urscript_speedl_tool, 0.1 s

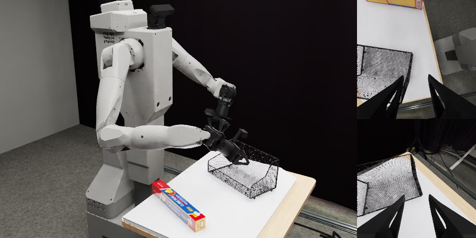R 277 675 1343, 75 62 23, 29 0 -96, 54. L 186 669 1638, -29 91 -31, -68 3 73, 54. Base. Camera 871, 0 34 94, 100 0 0

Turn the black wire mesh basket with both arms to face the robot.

speedl(in_tool([0.000, 0.000, 0.000, 0.00, 0.00, 0.00]), a=5) # right
rq_move(104) # right
speedl(in_tool([0.000, 0.000, 0.000, 0.00, 0.00, 0.00]), a=5) # left
rq_move(103) # left
set_base([0.045, 0.026, 0.01])
